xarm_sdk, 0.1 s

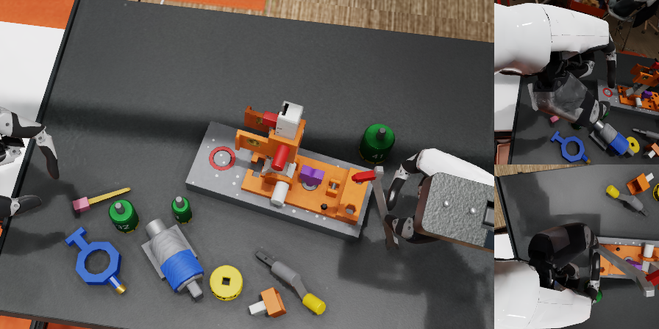R 332 -150 142, -18 56 -81, 98 8 -16, 7, tips 10 92 180, 0 115 179, -11 82 116, -28 85 117, -46 87 119. L 280 189 220, -14 -74 -65, -89 38 -24, 23, tips 6 -84 183, -4 -124 180, -16 -84 118, -33 -83 117, -51 -87 118. Camera 93 -33 765, 40 6 -91, 14 -99 0
right.set_servo_cartesian([332.4, -149.6, 142.1, -168.8, -34.2, 88.3])
right.set_gripper_position(63)
right.move_thumb(10.4, 91.6, 179.9)
right.move_index(-0.1, 114.6, 178.5)
right.move_middle(-10.7, 82.2, 116.2)
right.move_ring(-28.1, 84.6, 116.9)
right.move_little(-46.0, 86.9, 118.8)
left.set_servo_cartesian([279.8, 189.0, 220.5, -159.8, -45.9, -128.0])
left.set_gripper_position(198)
left.move_thumb(5.9, -83.8, 182.8)
left.move_index(-4.1, -124.1, 179.8)
left.move_middle(-15.7, -83.6, 118.1)
left.move_ring(-33.0, -83.1, 116.6)
left.move_little(-50.8, -86.7, 117.7)

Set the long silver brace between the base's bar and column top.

right.set_servo_cartesian([361.2, -128.4, 150.0, -169.0, -37.2, 81.8])
right.set_gripper_position(0)
right.move_thumb(10.4, 91.2, 180.1)
left.set_servo_cartesian([279.7, 188.9, 220.2, -159.9, -45.9, -128.0])
left.set_gripper_position(243)
left.move_thumb(5.9, -84.2, 182.7)
left.move_index(-4.1, -123.7, 179.7)
left.move_middle(-15.6, -83.6, 117.9)
